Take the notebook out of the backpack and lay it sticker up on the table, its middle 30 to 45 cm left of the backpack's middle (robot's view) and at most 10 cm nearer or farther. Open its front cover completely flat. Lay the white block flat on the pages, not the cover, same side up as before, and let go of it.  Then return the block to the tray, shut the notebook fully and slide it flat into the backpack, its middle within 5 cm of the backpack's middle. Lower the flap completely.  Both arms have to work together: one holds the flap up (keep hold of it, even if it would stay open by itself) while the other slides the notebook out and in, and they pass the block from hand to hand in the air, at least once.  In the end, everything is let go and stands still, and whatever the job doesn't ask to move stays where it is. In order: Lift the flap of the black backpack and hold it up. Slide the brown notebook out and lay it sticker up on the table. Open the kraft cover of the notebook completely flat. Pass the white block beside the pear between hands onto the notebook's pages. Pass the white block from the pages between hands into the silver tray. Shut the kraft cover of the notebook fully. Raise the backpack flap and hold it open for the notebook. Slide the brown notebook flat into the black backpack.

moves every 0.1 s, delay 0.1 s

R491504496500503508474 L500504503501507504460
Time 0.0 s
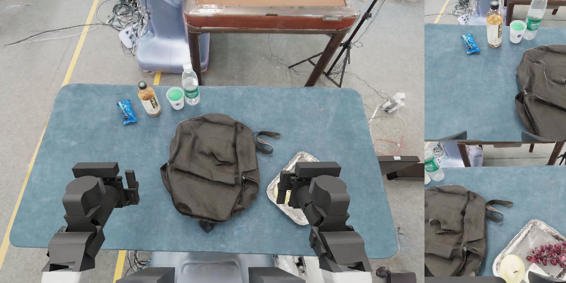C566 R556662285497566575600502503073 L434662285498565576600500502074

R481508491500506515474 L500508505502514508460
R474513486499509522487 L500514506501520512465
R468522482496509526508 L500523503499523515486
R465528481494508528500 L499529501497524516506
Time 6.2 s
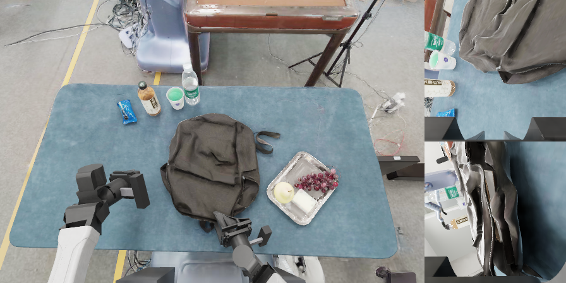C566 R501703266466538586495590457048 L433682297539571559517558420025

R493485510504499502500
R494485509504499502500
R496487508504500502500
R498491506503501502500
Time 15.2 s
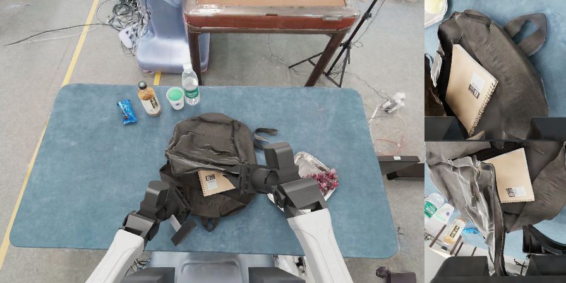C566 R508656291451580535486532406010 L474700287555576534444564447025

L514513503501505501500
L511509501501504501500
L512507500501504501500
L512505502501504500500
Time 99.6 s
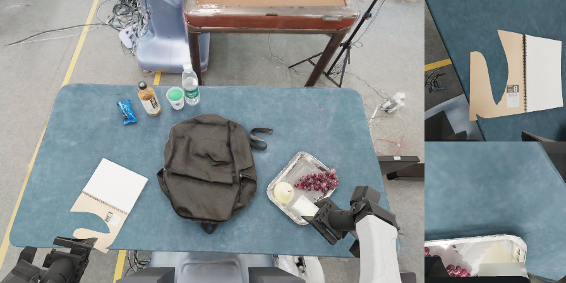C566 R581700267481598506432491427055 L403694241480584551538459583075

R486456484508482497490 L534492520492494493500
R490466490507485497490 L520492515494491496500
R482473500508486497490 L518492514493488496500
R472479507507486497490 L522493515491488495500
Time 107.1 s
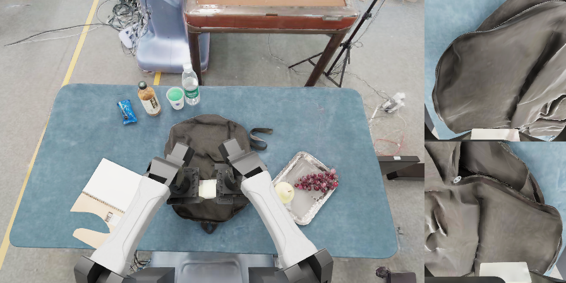C566 R500686286480598497504498400074 L491686285520598499497502600055

hold
R508496499 L485500501
R516493499 L470500503
R521489499 L458500504
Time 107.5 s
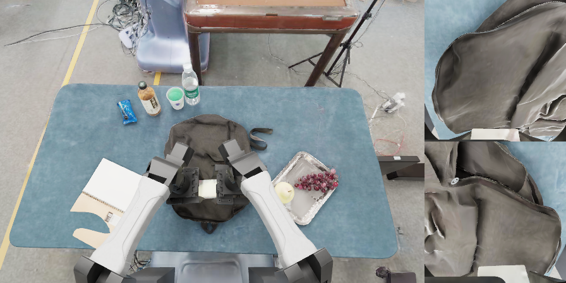C566 R500687285481598496504497400074 L488687286520598499497502600055

R519488500 L466498501
R519486499 L468493498
R520487497 L466491496501503499490
R524487497 L459490496501503499490
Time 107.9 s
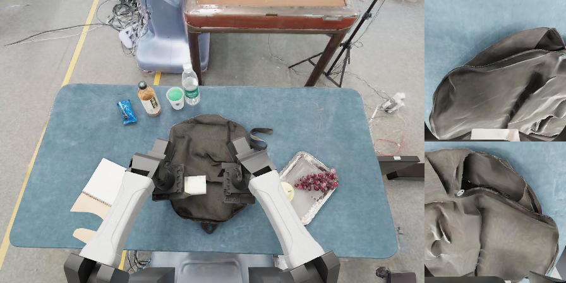C566 R506685286481598497503498400074 L476688289519598498495503600055

R519487498 L468491496
R518487497 L469492496502503499490
R519487496 L467492495501504499490
R523485497 L460492496501503499490
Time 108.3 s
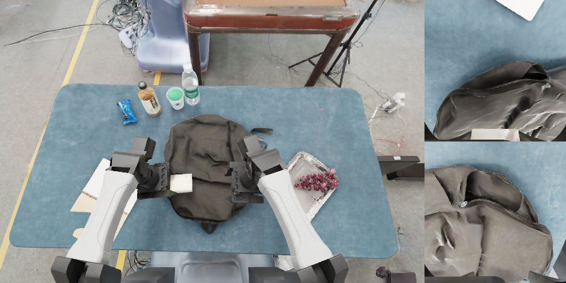C566 R512683287481598497502498400074 L465688290519598499494503600055

R518487497 L469492497501503499490
R509488498 L470491498502503499490
R502490498 L468491499502504499490
R501491497 L461491502502503499490
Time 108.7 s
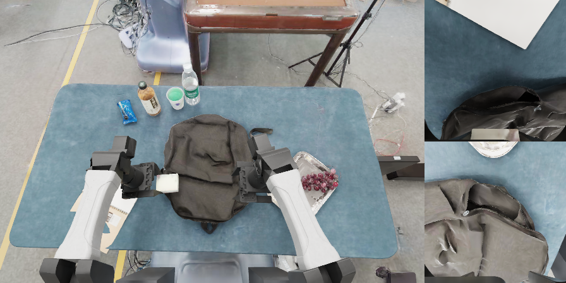C566 R517682286481598497502497400074 L454688290520598498494504600055

R501491498 L469492504503503499490
R501491498 L470497505502503499490
R500492499 L468502504500504499490
R500492501 L461504505500503499490
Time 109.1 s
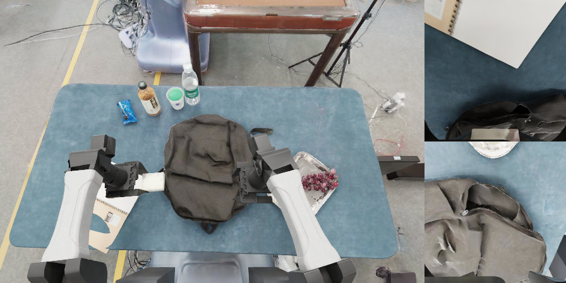C566 R517681286481598497504497400074 L442686291520598500494501600055

R500494501 L469503504501503499490
R500496502 L470505504501503499490
R499497503 L469507504501504499490
R499497502 L463510505501503499490
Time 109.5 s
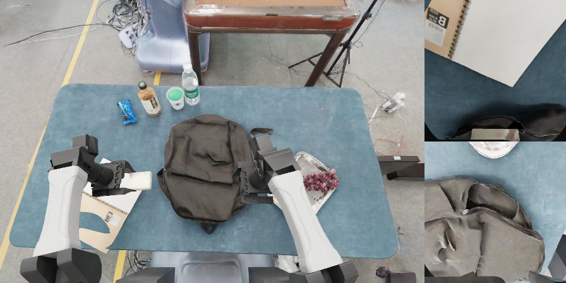C566 R517680286480598497504498400074 L431688292520598500495501600055

R499498501 L470508503
L472511503
L470514505501503500490
L466518505501503499490
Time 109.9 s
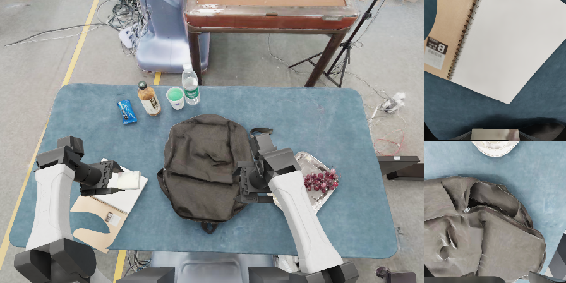C566 R517680286480598498504499400074 L420691293521598500495501600055

L472515504
L471516505502503500490
L470517507502503500490
L466521508503503500490
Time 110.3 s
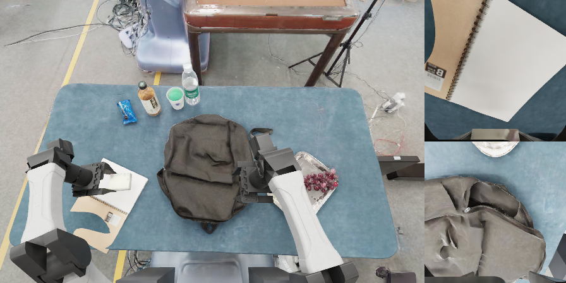C566 R517679286480598498504499400074 L410697294521598500495501600055

L472518504
L477519503
L483518505
L484520506
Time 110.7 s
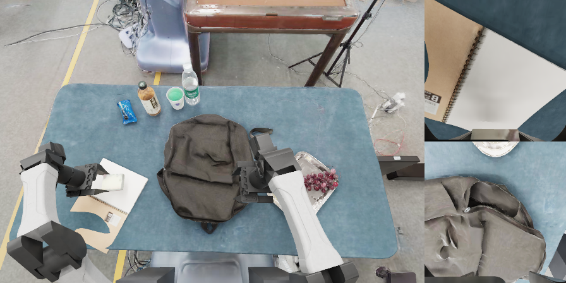C566 R517679286480598498504499400074 L402703295522598501495500600055

L488515502
L492514501499501500490
L496512502
L497514502
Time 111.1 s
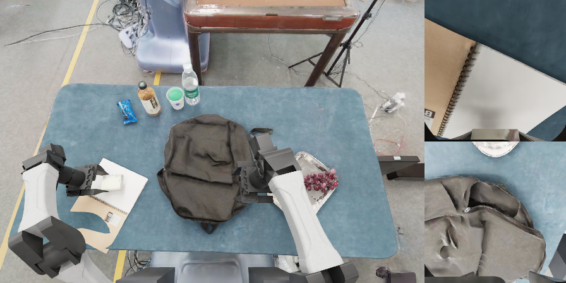C566 R517679286480598498504499400074 L399708295522598501496500600055

L498512500
L501513497497501500490
L502515496496501499490
L502518495496501499490
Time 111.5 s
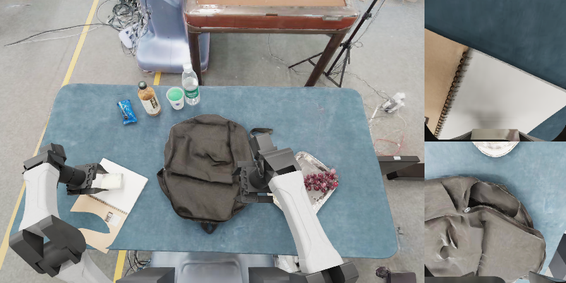C566 R517679286480598498504499400074 L398710297521598503496498600055

L502519495496501499490
L502517494496500500490
L503514494496500499490
L503512493495501499490
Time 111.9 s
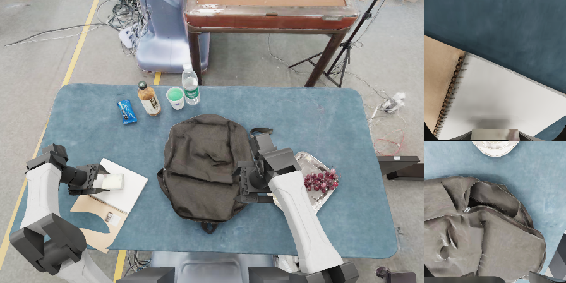C566 R517679286480598498504499400074 L398712297521598502496498600055

L502510494496501499490
L502509494496501500490
L502508495496500500490
L502507495496500500490
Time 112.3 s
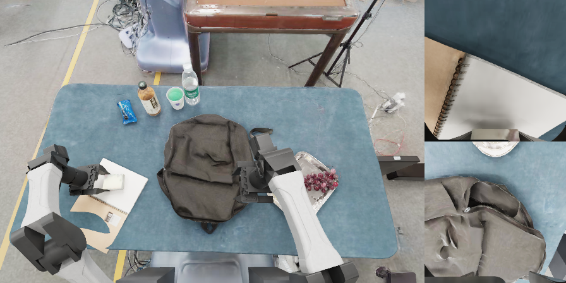C566 R517679286480598498504499400074 L398713297521598502496499600055

L502507495497501500490
L502505497
L502503497
L502502498
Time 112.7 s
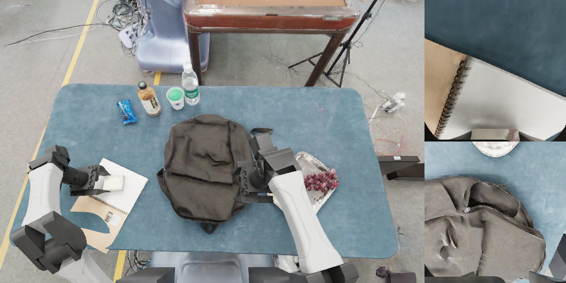C566 R517679286480598498504499400074 L398714296521598500496501600055

L502501499
L502501500
hold
hold
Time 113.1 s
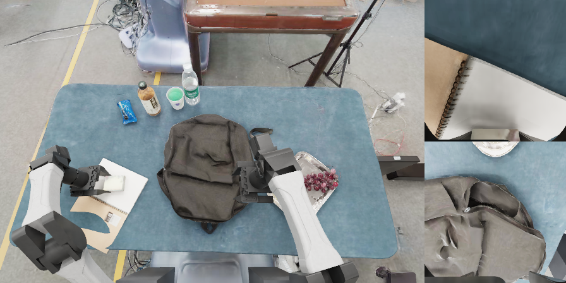C566 R517679286480598498504499400074 L399715296521598499497501600055

hold
hold
hold
L500500500500500500520
L500500500500500500520
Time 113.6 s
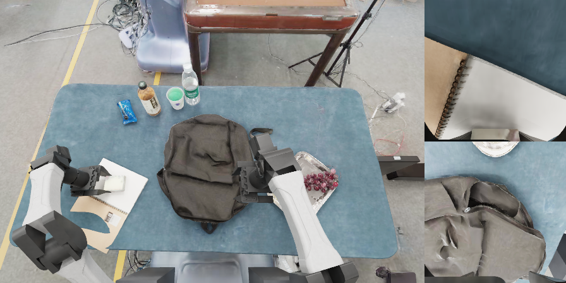C566 R517679286480598498504499400074 L399715296521598499497502600056

L500500500500500500516
hold
hold
hold
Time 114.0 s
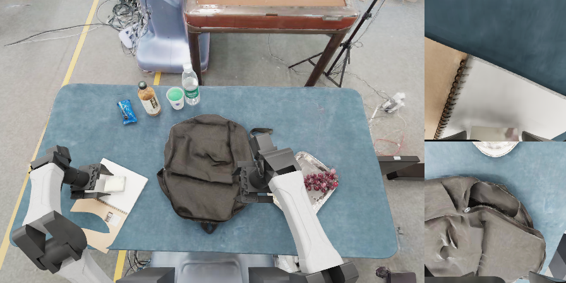C566 R517679286480598498504499400074 L399715296521598499497502600074

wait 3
L498488500501500500500
L496477500503500500500
L492467503505500500500
L487458508509499502500
L484451511512499503500
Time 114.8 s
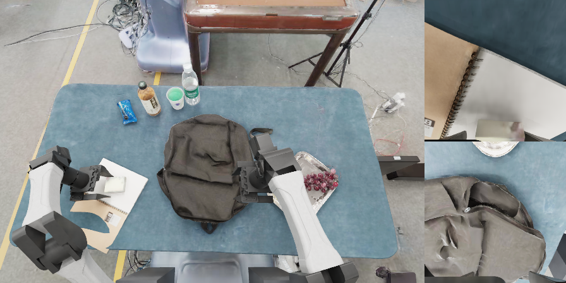C566 R517679286480598498504499400074 L400711294523597496498505600074

L484448509512498502500
L485454509512498502500
L488462510512498503500
L492470508510498502500
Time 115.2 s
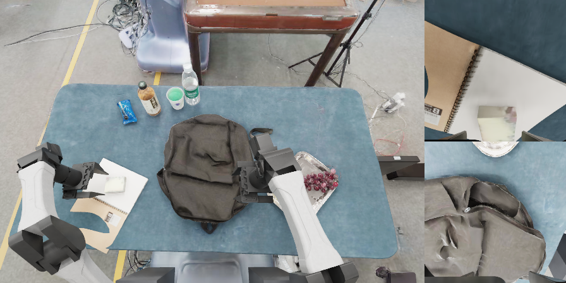C566 R517679286480598498504499400074 L397705294523597498498502600074

L493472508509498502500
L493472508509498502500
L493472508509498502500
L494475506508499502500
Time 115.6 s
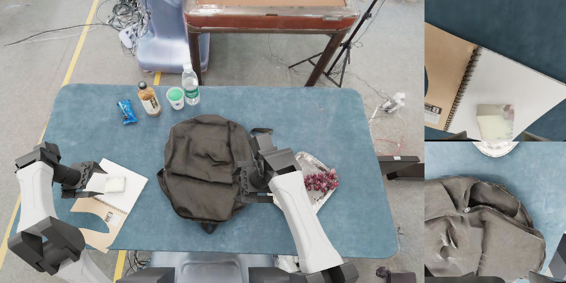C566 R517679286480598498504499400074 L397703295523597502498499600074

L496483504506499501500
L498493501
hold
L500504499
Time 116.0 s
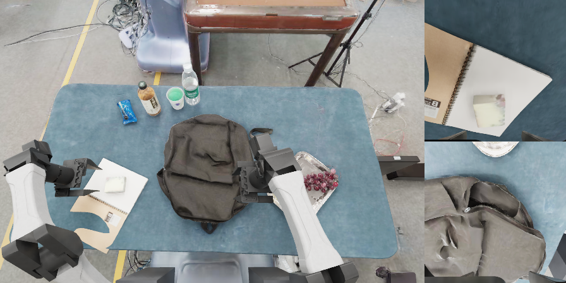C566 R517679286480598498504499400074 L396697296521597507497493600074

L500504499
L500504499
L500504499
L500504499
L500504499
L500504499
L500504499
L501504499
L503513498497500500500
L505523497495500500500
L507530497493500500500
L507533497493500500500
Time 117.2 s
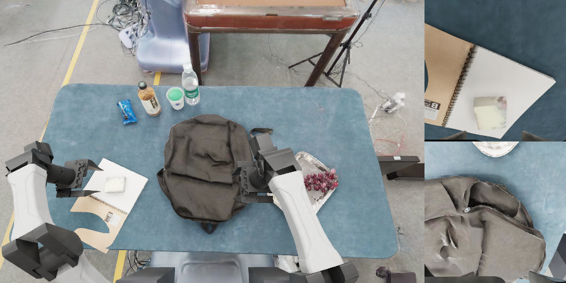C566 R517679286480598498504499400074 L396700296522597506497494600074

L506528498493500501500
L507527497493500500500
L508525498494500501500
L508526499494500501500
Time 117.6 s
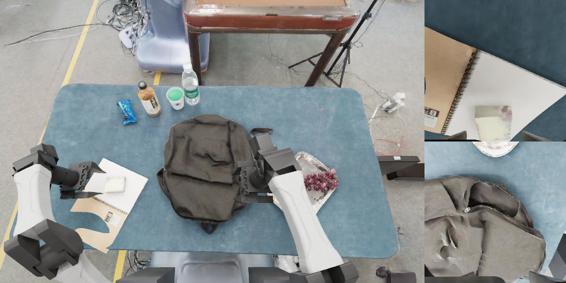C566 R517679286480598498504499400074 L396705295522597504497497600074

L509526499494500501500
L508523499494501501500
L508522499495500501500
L507521499495500501500
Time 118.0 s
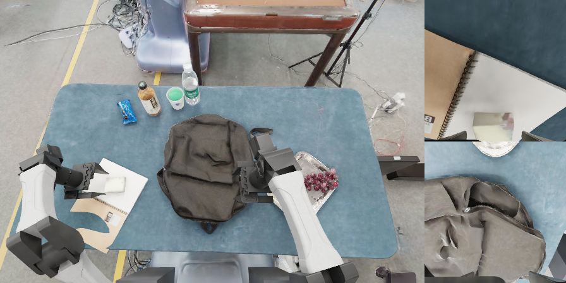C566 R517679286480598498504499400074 L397709295522597502497498600074

L507521498495500501500
L507521499495501500500
L508521498495501500500
L507518499496501501500
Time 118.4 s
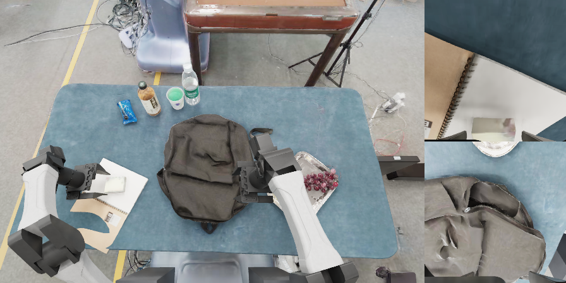C566 R517679286480598498504499400074 L397711295523597501496499600074

L507515499496501501500
L506513499496501501500
L506512499497500501500
L506512499497500501500
L506512498496500501500
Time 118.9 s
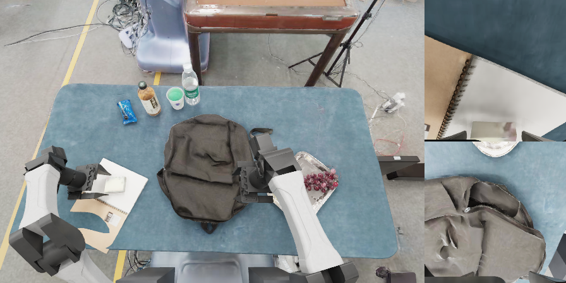C566 R517679286480598498504499400074 L398713295523597501497500600074

L505509499497500501500
L503507499
L501505499
L499502500
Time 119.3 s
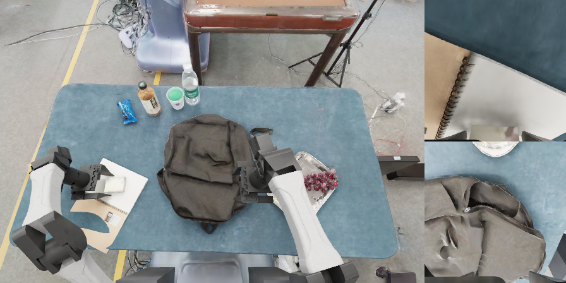C566 R517679286480598498504499400074 L400715295522598498497502600074

hold
hold
L499501500500500500466
L499500500500500500466
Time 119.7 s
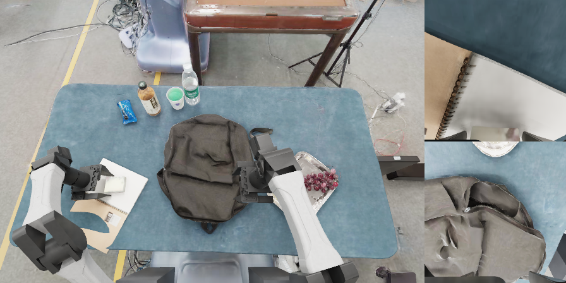C566 R517679286480598498504499400074 L399715295522598498497502600067

L500500499499501500480
L500500500500501500486
L499500500500500500486
L499500500500501500486
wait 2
L498495501
L497489501501500500490
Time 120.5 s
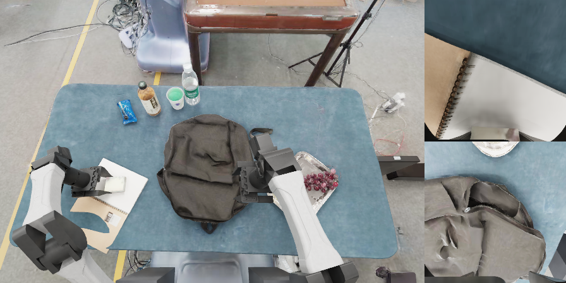C566 R517679286480598498504499400074 L399715295522598498497503600055

L500474501503500500490
L503460501505500501490
L502461503506500501490
L512457504507500502490
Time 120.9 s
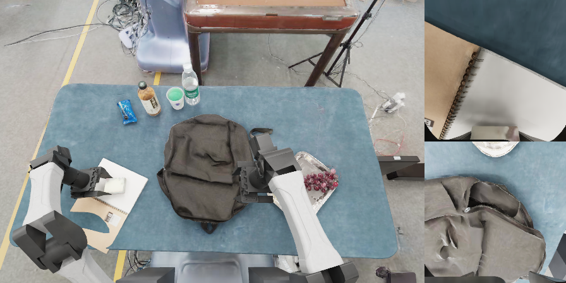C566 R517679286480598498504499400074 L400713293524597494497507600055

L523451504508500503490
L533446503508500503490
L529453501507499502490
L531460497504498501490
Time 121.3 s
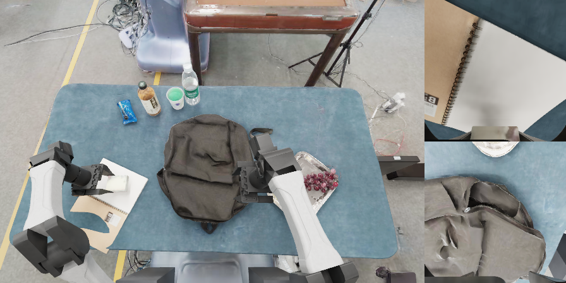C566 R517679286480598498504499400074 L408703294521598497500503600055

L533464494502497500490
L540462492502497500490
L532465496504498500490
L533465495505497500490
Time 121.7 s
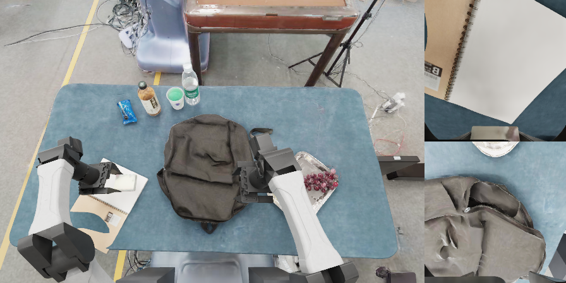C566 R517679286480598498504499400074 L418698293521598495500505600055

L535468493504497500490
L543468491503497499490
L536470494504497499490
L536472493504497499490
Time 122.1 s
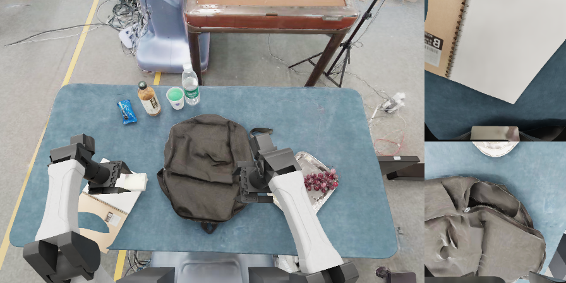C566 R517679286480598498504499400074 L429693293520598495501505600055

L538475492504496499490
L545476490503497498490
L537477492504497498490
L536478493504496498490
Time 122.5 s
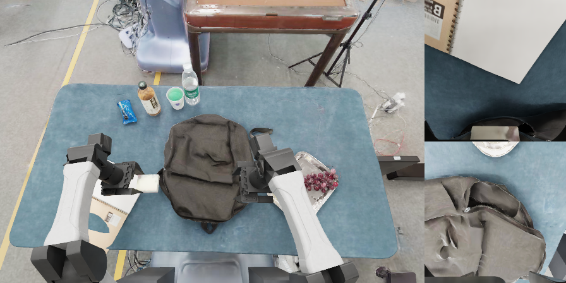C566 R517679286480598498504499400074 L439691291519598493501507600055

L538480493505495498490
L546481493505496498490
L537480493505497497490
L536481493504496497490
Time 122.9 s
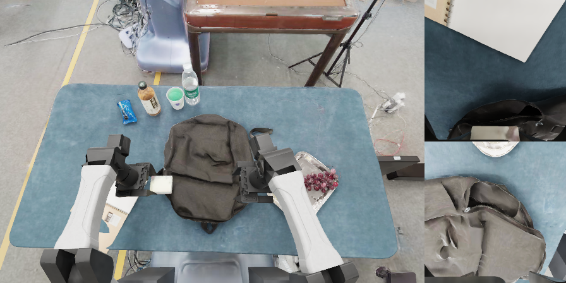C566 R517679286480598498504499400074 L453691289518598493501507600055

L537481493504496497490
L545481492505496497490
L537481492505497497490
L535481492504496496490
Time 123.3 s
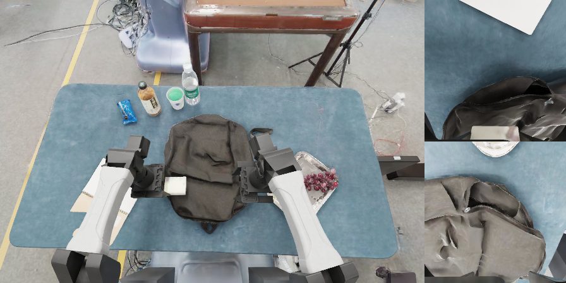C566 R517679286480598498504499400074 L463691289518598493501507600055

L536481493504495496490
L544481492504496496490
L536481492504497496490
R495502500 L535481494504496496490
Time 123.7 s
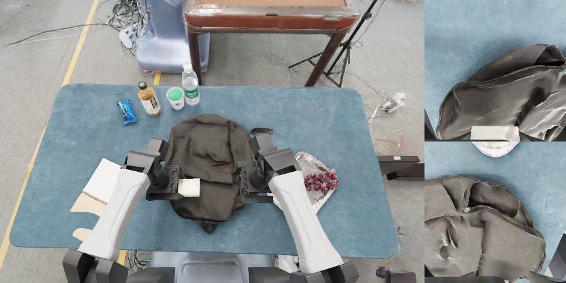C566 R517679286480598498504499400074 L475691287517598493501507600055

R489504500 L537481496504495496490
R486506500 L544481496504496496490
R486507500 L537481498504497496490
R482510502 L521484502504496496490
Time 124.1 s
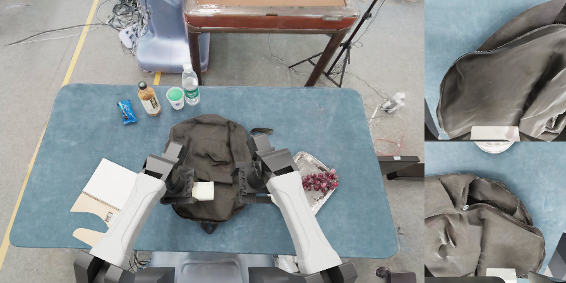C566 R515679285480598498505499400074 L487689284517598494500506600055

R479513502 L507489504503496497490
R476515501 L503490504502497497490
R477518501497502498500 L503490503502498497490
R482520502496502498500 L503490503502498497490
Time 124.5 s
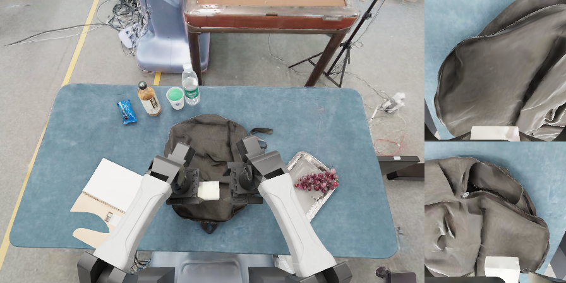C566 R507680285479598500505501400074 L490689284518598495498505600055

R489518504497502498500 L503489503503498497490
R491515505498502498500 L503489503503499497490
R491512505 L502489502502499497490
R489513504 L502490501502500498490
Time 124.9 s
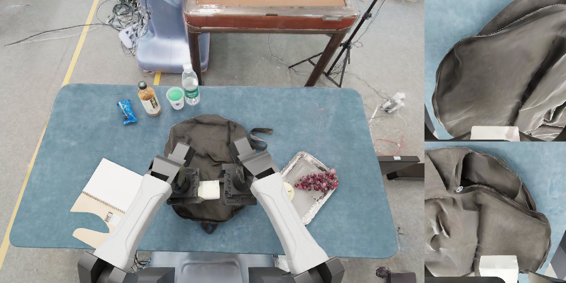C566 R505682284480598498504498400074 L490688285518598496497504600055

R488513505 L502491500
R489512506 L501493499
R489512506 L500494498
R492511506 L500494498
